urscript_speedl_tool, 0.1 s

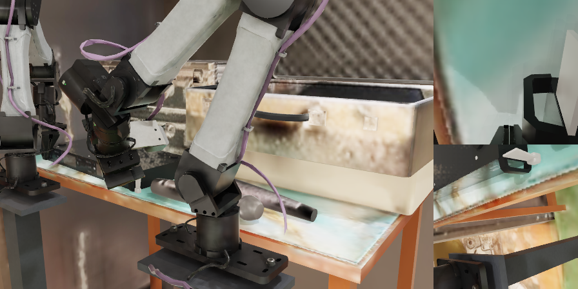R -199 204 775, -20 59 78, 41 78 -48, 90. L -486 284 1143, -4 100 -7, 65 8 75, 0. Camera 309, 0 22 98, 100 0 0

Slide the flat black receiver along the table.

speedl(in_tool([0.000, 0.000, 0.000, 0.00, 0.00, 0.00]), a=5) # right
rq_move(0) # right
speedl(in_tool([-0.004, 0.000, -0.003, 0.01, -0.01, 0.04]), a=5) # left
rq_move(255) # left
